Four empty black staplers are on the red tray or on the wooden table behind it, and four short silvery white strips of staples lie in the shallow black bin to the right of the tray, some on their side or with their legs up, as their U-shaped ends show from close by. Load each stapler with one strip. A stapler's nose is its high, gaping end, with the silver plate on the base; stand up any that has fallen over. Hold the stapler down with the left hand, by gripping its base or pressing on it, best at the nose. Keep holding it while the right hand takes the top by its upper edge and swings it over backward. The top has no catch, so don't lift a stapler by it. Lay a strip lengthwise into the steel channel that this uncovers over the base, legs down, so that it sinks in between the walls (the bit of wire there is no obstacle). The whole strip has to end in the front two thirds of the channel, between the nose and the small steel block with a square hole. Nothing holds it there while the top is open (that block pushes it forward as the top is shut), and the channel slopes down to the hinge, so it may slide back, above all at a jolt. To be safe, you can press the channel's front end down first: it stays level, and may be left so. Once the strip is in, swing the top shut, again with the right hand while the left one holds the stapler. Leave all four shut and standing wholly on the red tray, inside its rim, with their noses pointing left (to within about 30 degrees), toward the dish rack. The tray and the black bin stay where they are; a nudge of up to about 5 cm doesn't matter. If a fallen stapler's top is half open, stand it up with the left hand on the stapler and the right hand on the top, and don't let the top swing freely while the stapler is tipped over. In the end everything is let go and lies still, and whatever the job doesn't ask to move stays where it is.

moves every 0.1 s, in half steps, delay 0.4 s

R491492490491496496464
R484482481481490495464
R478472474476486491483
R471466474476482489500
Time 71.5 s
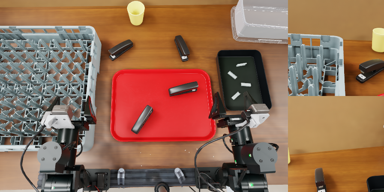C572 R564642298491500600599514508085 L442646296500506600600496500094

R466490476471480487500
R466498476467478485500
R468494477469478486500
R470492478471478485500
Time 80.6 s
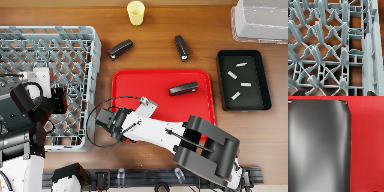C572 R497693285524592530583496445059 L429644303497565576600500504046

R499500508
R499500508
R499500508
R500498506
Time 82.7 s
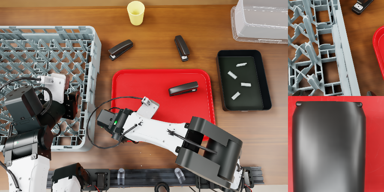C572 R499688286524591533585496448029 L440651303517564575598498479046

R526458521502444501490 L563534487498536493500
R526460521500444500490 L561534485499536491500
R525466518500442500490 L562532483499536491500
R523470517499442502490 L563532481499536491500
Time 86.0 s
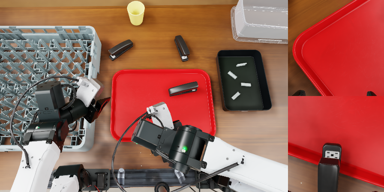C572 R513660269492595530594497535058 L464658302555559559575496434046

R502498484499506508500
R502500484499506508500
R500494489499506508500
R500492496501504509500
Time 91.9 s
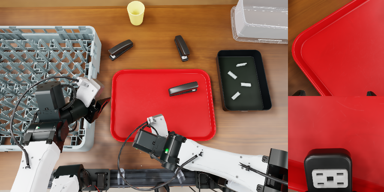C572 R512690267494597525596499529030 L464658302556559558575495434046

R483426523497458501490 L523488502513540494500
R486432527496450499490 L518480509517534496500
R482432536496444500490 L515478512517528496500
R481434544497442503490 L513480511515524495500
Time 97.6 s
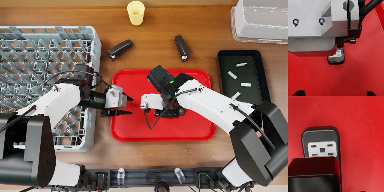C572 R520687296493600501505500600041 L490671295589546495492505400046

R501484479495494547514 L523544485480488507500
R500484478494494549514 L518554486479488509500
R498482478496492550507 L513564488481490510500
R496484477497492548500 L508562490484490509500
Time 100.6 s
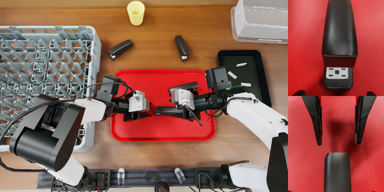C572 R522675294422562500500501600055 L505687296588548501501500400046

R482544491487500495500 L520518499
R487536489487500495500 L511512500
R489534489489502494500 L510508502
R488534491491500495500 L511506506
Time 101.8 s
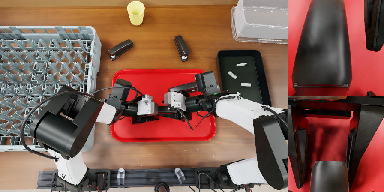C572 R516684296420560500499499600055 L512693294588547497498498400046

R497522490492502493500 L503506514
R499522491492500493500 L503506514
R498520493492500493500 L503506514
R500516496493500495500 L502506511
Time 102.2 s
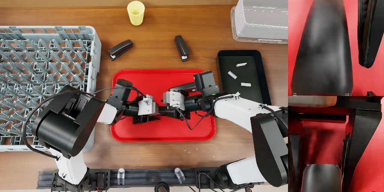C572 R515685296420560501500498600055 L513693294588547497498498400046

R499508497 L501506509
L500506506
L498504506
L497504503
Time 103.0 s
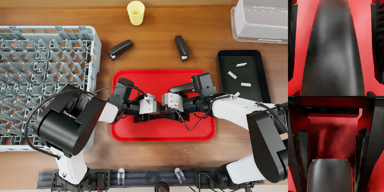C572 R515688295422562498500502600055 L514693295588547498498499400046

R498496506 L497504501
R499496504 L497504501
L497504501
L497504501
L497504501
R499498502500500500468 L497504501501498503460
R499498502500500500468 L497504501501498503460
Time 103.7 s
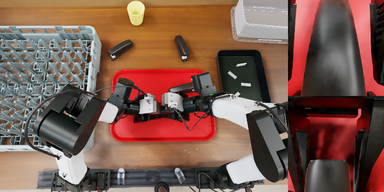C572 R515688295422562498500502600055 L514693295588547498498499400046

R500498500502500501485 L497504501499498502471
R500498504 L498504499499500502471
L498504499500500500471
L498504499
R499500502503500499507 L496504499
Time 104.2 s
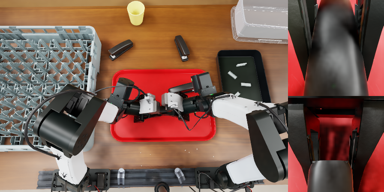C572 R515688295422562498500503600026 L514693295588547498498499400029

L496504499
L498504499
L499504497
L498504495
L498504495
L498504495
L498504495
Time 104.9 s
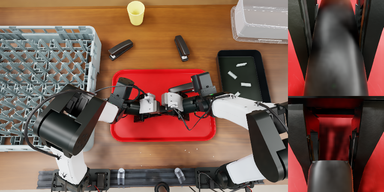C572 R515688295422563498500503600026 L514693296588547499499499400029

L497504497
L498504495
L498504495
L498504495
L498504495
R503484499500500500509 L498504495
R504468500 L498504495
R508454501 L498504495
R509446504 L498504495
R512444502 L498504495
R515440501500498506500 L498504495
R521440501500498504500 L498504495
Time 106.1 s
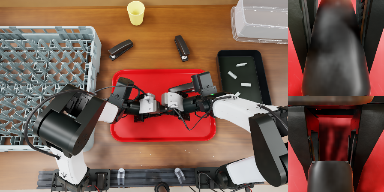C572 R516685295424565500501501600027 L514693296588547499499500400029

R526444504501498503500 L497504497
R533448504501498503500 L497504497
R537454505502498501500 L498504495
R542458507503500499500 L498504495
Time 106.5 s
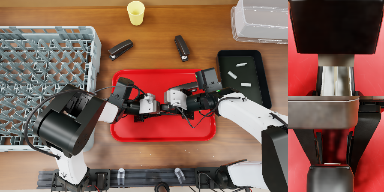C572 R519679295426568499500502600027 L514693296588547498498501400029

R544464508503500497500 L497504497
R548470508501500496500 L497506497
R550474508501500496500 L498504495
R554480510502502494500 L498504495
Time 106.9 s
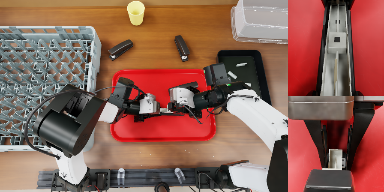C572 R525673295429570498499502600027 L514693296588547498498501400029

R555486508504502495500 L498504495
R557492509502502494500 L500504496
R557496509503500493500 L500504494
R557504509503500493500 L498504495
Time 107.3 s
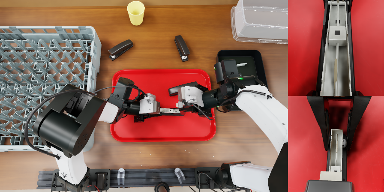C572 R532671295432573497499503600027 L514693296588547498498500400029

R555512508501500492500 L498504495
R553518507499502491500 L498504495
R553524507499502491500 L498504493
R551532506497502490500 L498504493
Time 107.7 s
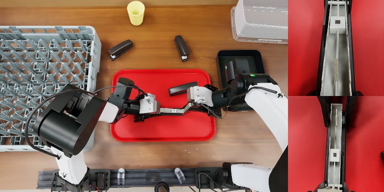C572 R541671295436577499499501600027 L514693296588547498498500400029

R550538504497502490500 L498504493
R545544500497500492500 L498504493
R542550497496500494500 L498504493
R532540495 L497504492
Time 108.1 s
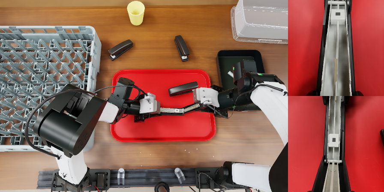C572 R547674295439579499499501600027 L514693296588547499499499400029

R526536493 L497504490
R522534493 L497504490
R522538493 L497504490
R518530492 L497504490
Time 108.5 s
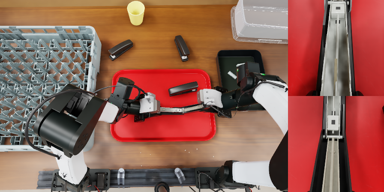C572 R552680296442581499499501600026 L514693296588547499500499400029

R515526493 L500504489
R514526492 L498504489
R514530490 L498504489
R514530490495502502500 L498504489
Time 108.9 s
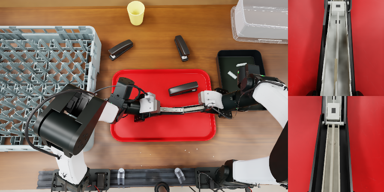C572 R553683296442581499498500600027 L514693296588547499500498400029

R514528490495502502500 L498504489
R512524490495502502500 L498504489
R510518491495502502518 L498504489
R510514491493502502518 L498504489
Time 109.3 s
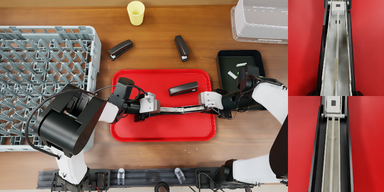C572 R554686296442582499498500600027 L514693296588547500500498400029

R508512486490504503509 L498504489
R506510485490504503500 L498504489
R505510487492504505500 L498504489
R502508488492504503500 L498504489
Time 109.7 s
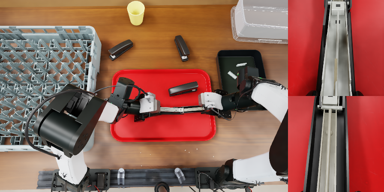C572 R555688297443582500498498600044 L514693296588547500500499400029

R500504489494502504500 L498504489
R497500492 L498504489
R497500492 L498504489
R496500494 L498504489
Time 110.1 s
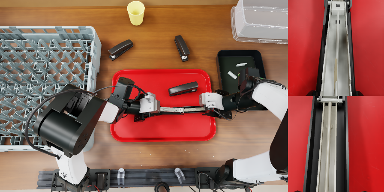C572 R556689296443582500499500600044 L514693296588547500500499400029

R497498497 L498504489
L498504489
L498504489
L498504489
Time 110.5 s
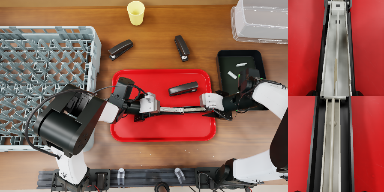C572 R556689296442582499499501600044 L514693296588547500500499400029

L498504489
L498504489
L498504489
L498504489
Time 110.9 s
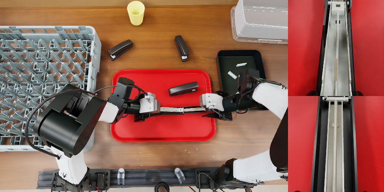C572 R556689295442581498500502600044 L514693296588547500500499400029

L498504489
R504456519511500498500 L498504489
R506412534521498495500 L498504489
R513378545521512489500 L498504489
R517368545515524484500 L498504489
R531376537500536483500 L498504489
R547386539493544480500 L498504489
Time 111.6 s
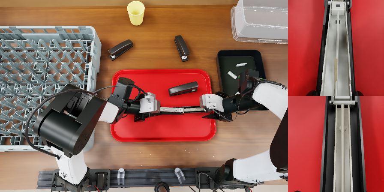C572 R556683295441581498500502600044 L514693296588547500500499400029

R566416551493544478500 L498504489
R579442558496540477500 L498504489
R583460557495534479500 L498504489
R562480540496524483500 L498504489
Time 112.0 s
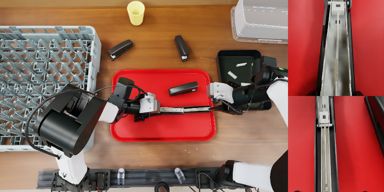C572 R559664300446584505515503599044 L514693296588547500500499400029

R564488541496522483489 L498504489
R570490546496524481489 L498504489
R583490557496526481494 L498504489
R586496556494528481500 L498504489
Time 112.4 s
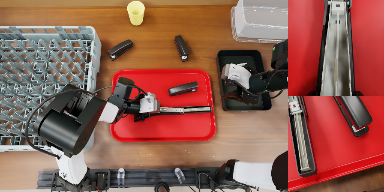C572 R570658307453587511531505595041 L514693296588547500500499400029

R586498554495528479500 L498504489
R582500550495528479500 L498504489
R580510543491528479500 L498504489
R574518537488528481500 L498504489
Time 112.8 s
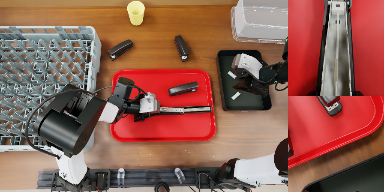C572 R579658314458590513541506591033 L514693296588547500500499400029

R562518528489524483500 L498504489
R549520523494522483500 L498504489
R541518522498520482500 L498504489
R537518520497518484500 L498504489
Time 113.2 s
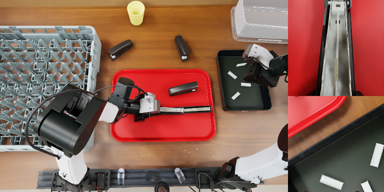C572 R590660321466593514553507585033 L514693296588547500500499400029

R531520514494516487500 L498504489
R526516510495512490500 L498504489
R525510514501512487500 L498504489
R524506516503512486500 L498504489
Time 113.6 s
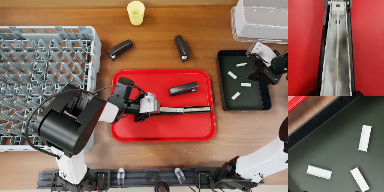C572 R595664323471595513560507580033 L514693296588547500500499400029

R523510513501512487500 L498504489
R521514508500510489500 L498504489
R519516507500510489500 L498504489
R515514501497508492500 L498504489
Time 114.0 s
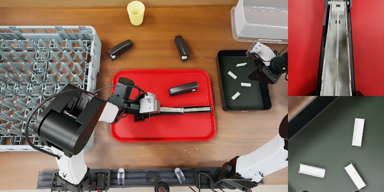C572 R597666325474596514564506577033 L514693296588547500500499400029

R511510498497506492500 L498504489
R511506500497506492500 L498504489
R511506500496504494500 L498504489
R511504500498504495500 L498504489
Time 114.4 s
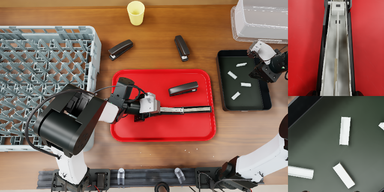C572 R599668327477596516566503575033 L514693296588547500500499400029

R510504502498504493500 L498504489
R508502501500504494500 L498504489
R506500502 L498504489
L498504489
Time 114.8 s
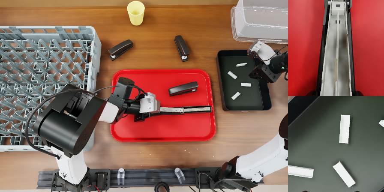C572 R599668326478596515567504574033 L514693296588547500500499400029

L498504489
L498504489
L498504489
L498504489
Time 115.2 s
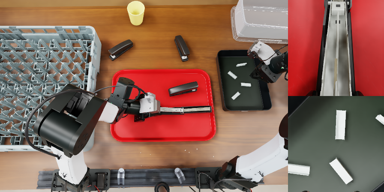C572 R600669326481597515568502573033 L514693296588547500500499400029

L498504489
R497496501 L498504489
L498504489
L498504489
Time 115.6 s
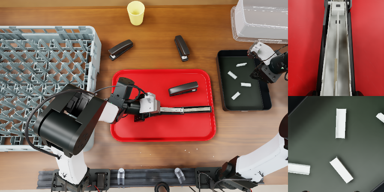C572 R600669326481597515568503573033 L514693296588547500500499400029

R500496500 L498504489
R500496500 L498504489
R514508503500484500500 L498504489
R528520504500470500500 L498504489
R536528507500456500500 L498504489
R538534506500450500500 L498504489
R533534504500444500500 L498504489
R530530505503442499500 L498504489
R529534502502440501500 L498504489
R528538500500440500500 L498504489
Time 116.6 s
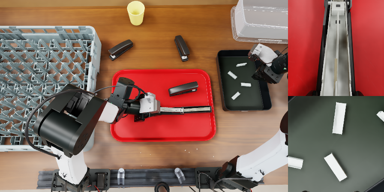C572 R604672326479597511557503582033 L514693296588547500500499400029

R521540495500446500500 L498504489
R516538491500454500500 L498504489
R514532490497464501500 L498504489
R512530490497472501500 L498504489
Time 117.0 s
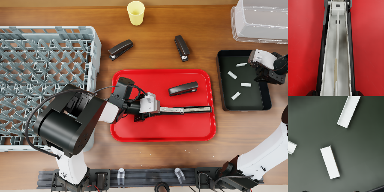C572 R607677326476597505532503595033 L514693296588547500500499400029

R512530496497482501500 L498504489
R515528501498488499500 L498504489
R515530506501494498500 L498504489
R515532506 L498504489
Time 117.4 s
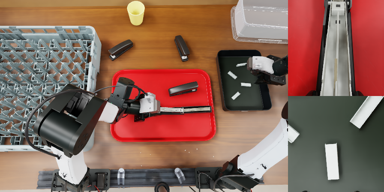C572 R608681325475597501513503599033 L514693296588547500500499400029

R511528500 L498504489
R507526492 L498504489
R507526492495498502500 L498504489
R507524492 L498504489
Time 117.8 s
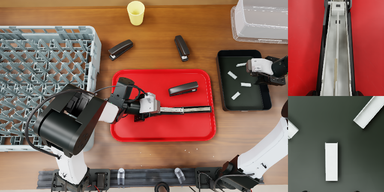C572 R609682326476597502509500600033 L514693296588547500500499400029

R505524491493498502500 L498504489
R506524489493498502500 L498504489
R505520493 L498504489
R505510498 L498504489
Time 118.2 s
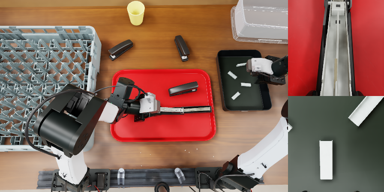C572 R609683326476597503509500600033 L514693296588547500500499400029

R503504499 L498504489
L498504489
L498504489
L498504489
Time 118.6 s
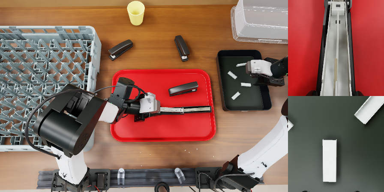C572 R610685325475597500508502600033 L514693296588547500500499400029

L498504489
L498504489
R491510496 L498504489
R485518494497500501500 L498504489
R481516488 L498504489
R479514494 L498504489
R480516497 L498504489
